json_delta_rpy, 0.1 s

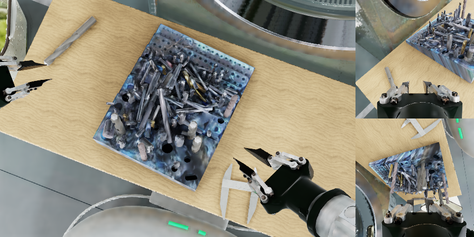R 329 -33 491, 31 64 -70, -90 44 1, 23. L 374 375 365, 56 -43 -71, -73 -66 -17, 28. Camera 202 34 1221, 20 7 -98, 34 -94 0

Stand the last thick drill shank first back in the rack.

{"right": {"grip": 0.25}, "left": {"position": {"x": 6.5, "y": 12.2, "z": -6.8}, "rotation": {"roll": -1.0, "pitch": 0.7, "yaw": 2.9}}}
